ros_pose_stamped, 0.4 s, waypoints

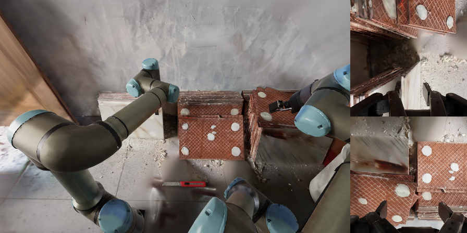R 373 -362 417, 48 0 -88, -2 100 -1, 87. L 547 206 231, 1 0 -100, -100 6 -1, 40. Camera -128 58 930, 67 4 -74, 4 -100 -3
right_pose: {position: {x: 0.3727, y: -0.3620, z: 0.4168}, orientation: {x: -0.011, y: 0.968, z: -0.001, w: 0.250}}
right_gripper: {position: 0.0873}
left_pose: {position: {x: 0.5468, y: 0.2057, z: 0.2310}, orientation: {x: -0.687, y: 0.727, z: -0.002, w: 0.002}}
left_gripper: {position: 0.0399}

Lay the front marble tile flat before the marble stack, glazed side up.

left_pose: {position: {x: 0.5161, y: 0.3535, z: 0.2329}, orientation: {x: -0.687, y: 0.727, z: -0.002, w: 0.002}}
left_gripper: {position: 0.0241}
